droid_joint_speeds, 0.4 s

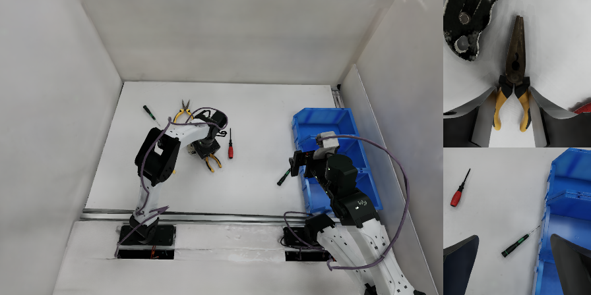R joints 21 28 42 -36 8 3, 219 -244 243, 91 20 -36, 21 -98 0, 89. L joints -34 121 87 -52 -15 -70, 344 96 17, 21 18 -96, 61 -80 -1, 42. Camera -165 34 972, 50 0 -87, 1 -100 1

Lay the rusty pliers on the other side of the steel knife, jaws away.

[0.00, 0.00, 0.00, 0.00, 0.00, 0.00, 0.00, 0.01, 0.01, 0.02, -0.01, 0.00, -0.01, 1.00]
